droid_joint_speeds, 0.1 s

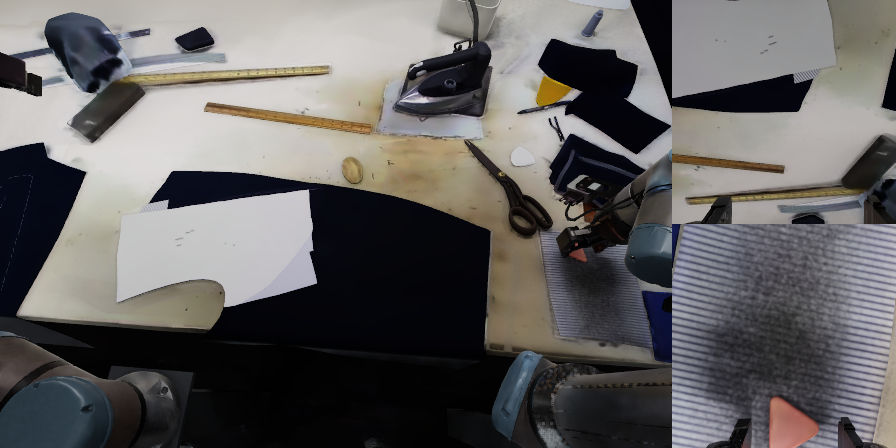R joints 62 -90 142 -142 -90 -37, 365 -428 28, 0 0 -100, -17 98 0, 61. L joints 71 -126 112 -102 -81 -15, 375 442 428, 47 0 -88, 1 100 0, 88. Camera 69 -6 745, 41 8 -91, 8 -100 -6

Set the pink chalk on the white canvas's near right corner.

[0.00, 0.03, 0.01, -0.04, 0.00, 0.00, 0.31, 0.00, 0.00, 0.00, 0.00, 0.00, 0.00, 0.00]
